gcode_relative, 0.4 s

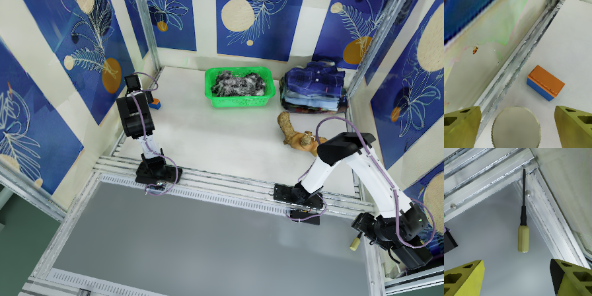R -144 -515 137, 31 -15 -94, -49 -87 -2, 58. L 327 500 140, 67 39 -64, 51 -86 1, 64. Camera -502 -85 981, 58 12 -81, 20 -98 0

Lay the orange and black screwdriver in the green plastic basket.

T1 G91 G1 X0.0 Y0.0 Z0.0 A0.0 B0.0 C0.0 S57.0
T2 G91 G1 X-3.0 Y-1.9 Z5.0 A0.1 B0.1 C0.4 S65.2
